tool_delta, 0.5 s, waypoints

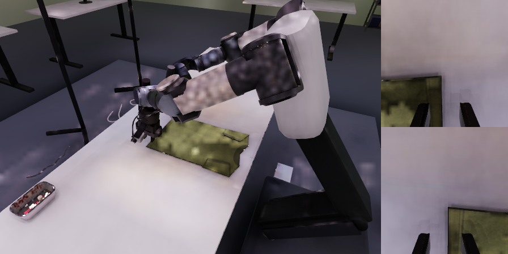R -90 724 1051, -19 98 9, 88 21 -43, 31. L -191 723 847, -12 99 7, -89 -14 43, 28. Camera 755, 0 61 79, 100 0 0

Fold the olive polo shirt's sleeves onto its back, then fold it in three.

R501503508500500500501 L502497509501501500499
